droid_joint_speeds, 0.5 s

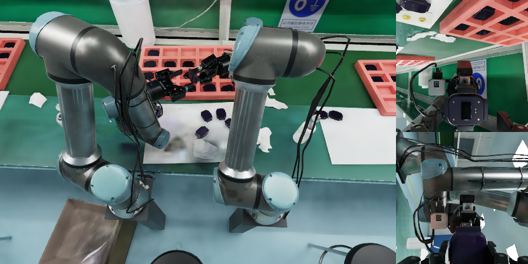R joints 84 -50 84 -23 -41 -98, 442 28 214, -56 82 12, 7 -10 99, 47. L joints 64 -63 149 -258 -119 4, 422 57 223, 57 -82 -12, 82 57 0, 74. Camera -185 -14 930, 47 2 -88, 4 -100 0

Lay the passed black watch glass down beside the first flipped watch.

[0.00, 0.00, 0.00, 0.00, 0.00, 0.00, 0.92, -0.06, 0.03, -0.06, 0.03, 0.06, -0.01, 0.16]
